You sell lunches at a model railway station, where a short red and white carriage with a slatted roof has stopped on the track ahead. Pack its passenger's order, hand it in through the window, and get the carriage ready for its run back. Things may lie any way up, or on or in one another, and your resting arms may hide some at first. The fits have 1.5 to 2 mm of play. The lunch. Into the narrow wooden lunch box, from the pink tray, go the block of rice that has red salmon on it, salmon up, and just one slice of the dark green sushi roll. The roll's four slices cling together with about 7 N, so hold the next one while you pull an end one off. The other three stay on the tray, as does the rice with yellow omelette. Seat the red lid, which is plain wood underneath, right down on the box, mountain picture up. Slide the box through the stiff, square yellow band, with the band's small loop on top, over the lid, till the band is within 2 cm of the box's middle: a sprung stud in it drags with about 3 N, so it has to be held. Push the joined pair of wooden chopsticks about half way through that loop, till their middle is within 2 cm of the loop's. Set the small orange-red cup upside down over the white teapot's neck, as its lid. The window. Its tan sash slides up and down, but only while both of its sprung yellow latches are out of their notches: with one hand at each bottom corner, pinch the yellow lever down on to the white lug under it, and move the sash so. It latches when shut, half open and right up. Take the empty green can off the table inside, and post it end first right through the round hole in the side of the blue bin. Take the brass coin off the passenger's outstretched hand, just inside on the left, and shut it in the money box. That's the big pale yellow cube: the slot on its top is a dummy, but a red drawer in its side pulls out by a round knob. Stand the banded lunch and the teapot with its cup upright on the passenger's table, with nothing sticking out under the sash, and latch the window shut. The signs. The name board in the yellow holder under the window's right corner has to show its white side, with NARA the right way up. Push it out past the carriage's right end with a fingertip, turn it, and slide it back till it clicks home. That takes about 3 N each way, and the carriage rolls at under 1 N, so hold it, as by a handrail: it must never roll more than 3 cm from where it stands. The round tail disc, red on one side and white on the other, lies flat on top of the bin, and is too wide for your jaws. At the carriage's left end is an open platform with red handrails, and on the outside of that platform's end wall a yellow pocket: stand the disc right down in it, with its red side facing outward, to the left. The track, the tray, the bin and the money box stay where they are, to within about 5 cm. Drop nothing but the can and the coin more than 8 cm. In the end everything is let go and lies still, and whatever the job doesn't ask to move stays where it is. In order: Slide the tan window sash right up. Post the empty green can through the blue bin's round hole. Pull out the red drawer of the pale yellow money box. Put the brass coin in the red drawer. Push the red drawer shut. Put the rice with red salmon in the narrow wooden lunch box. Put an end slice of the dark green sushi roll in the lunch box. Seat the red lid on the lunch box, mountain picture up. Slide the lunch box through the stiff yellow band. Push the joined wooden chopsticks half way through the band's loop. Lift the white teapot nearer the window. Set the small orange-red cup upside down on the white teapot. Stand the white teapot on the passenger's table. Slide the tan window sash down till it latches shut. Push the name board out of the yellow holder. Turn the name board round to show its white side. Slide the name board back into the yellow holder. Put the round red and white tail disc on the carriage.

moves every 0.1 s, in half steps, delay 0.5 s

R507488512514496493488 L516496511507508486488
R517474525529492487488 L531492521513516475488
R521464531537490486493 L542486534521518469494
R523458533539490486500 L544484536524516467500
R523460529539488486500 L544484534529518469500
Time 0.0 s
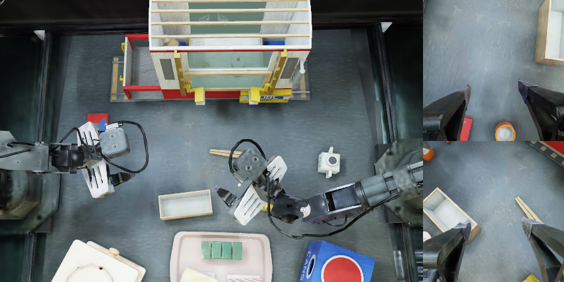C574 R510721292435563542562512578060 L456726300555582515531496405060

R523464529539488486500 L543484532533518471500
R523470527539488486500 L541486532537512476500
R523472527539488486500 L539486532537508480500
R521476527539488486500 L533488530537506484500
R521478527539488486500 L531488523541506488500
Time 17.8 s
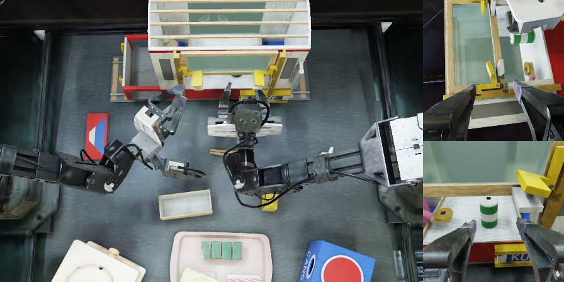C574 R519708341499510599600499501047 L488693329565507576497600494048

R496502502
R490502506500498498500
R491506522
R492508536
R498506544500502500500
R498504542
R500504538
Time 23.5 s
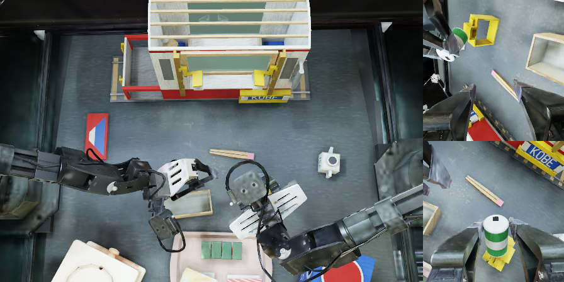C574 R525715287480570569582474550029 L501720289577564504439576478048

R515514425463478480490 L453500438487534523500
R513512429463478480490 L449496442487532525500
R513514435463478480490 L444494447489532528500
R515518437463478480490 L440492453491532528500
R513522445465480480490 L434492459493532530500
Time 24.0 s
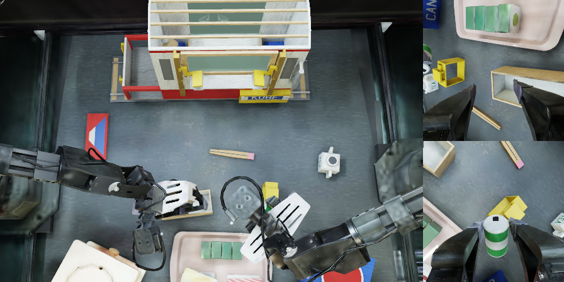C574 R530720273485588546567475570029 L494726274559578479420559490048

R512526447465480478490 L432488463493532530500
R514528449465480476490 L429484469493530530500
R512528451463482476490 L425482475493530532500
R508518466475488485490 L429480483495526530500
R501508482486498493490 L439478487497522526500
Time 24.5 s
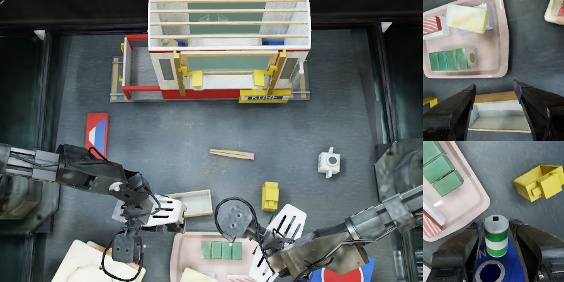C574 R534724259495598519548486586029 L480728263533586461408538508048

R498502490 L450478492497518522500
R498502492 L472480491497512512500
R496500494 L478482493496510510500
R496500494 L480482495496510508500
R498500496 L478482495498510508500
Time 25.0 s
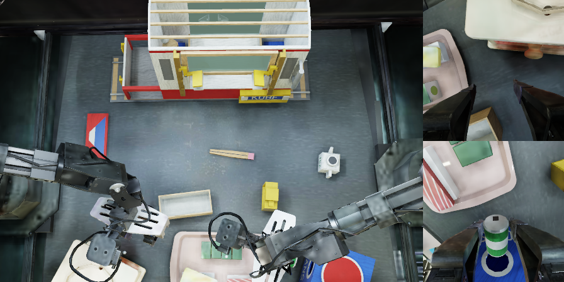C574 R538729251509600498535499594029 L464727258501589455405515527048

L482482495498508506500
L486484495498506506500
L486484495496506506500
L488486495496506506500
L486484493496506506500
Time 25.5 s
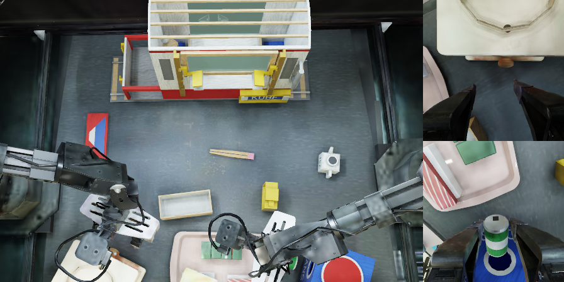C574 R538729250510599496535500594029 L456725258487588455407504536048

L492486494498504502500
L498488494
L502490494
L502490494
L502490494
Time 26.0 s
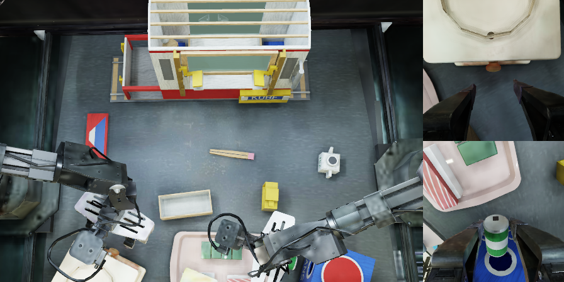C574 R537729250510599496535501594029 L452724258479587456408498540048

L502492494
L500494496
L502496498
hold
hold
